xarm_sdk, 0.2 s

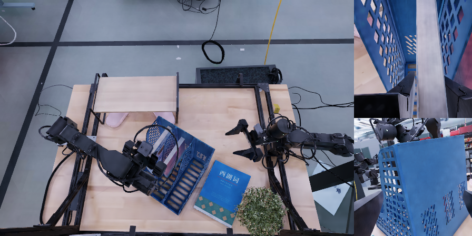R -35 -219 217, -23 97 9, 95 25 -19, 80. L -70 87 218, 60 -37 -71, -54 -84 -2, 17. Camera -310 -36 1041, 42 4 -91, 2 -100 -3
right.set_servo_cartesian([-34.7, -219.1, 217.0, -64.2, -78.0, -11.8])
right.set_gripper_position(850)
left.set_servo_cartesian([-70.3, 87.2, 217.6, -178.5, -45.0, -34.0])
left.set_gripper_position(184)

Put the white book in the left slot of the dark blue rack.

right.set_servo_cartesian([-34.4, -219.0, 216.8, -64.4, -78.0, -11.8])
left.set_servo_cartesian([-70.3, 87.2, 217.6, -178.4, -45.2, -34.1])
left.set_gripper_position(382)
